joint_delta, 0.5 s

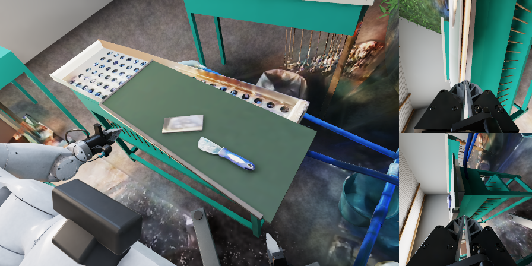R joints -153 -13 76 -129 126 -19 30, 228 -137 49, 75 59 -30, -24 -19 -95, 0. L joints 83 13 -17 -96 -2 -8 45, 359 520 64, 93 -5 -37, -37 1 -93, 0. Camera 66 -187 744, 45 44 -78, 47 -85 -21

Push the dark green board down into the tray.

R735273313470315521248500 L484416458757524330441500
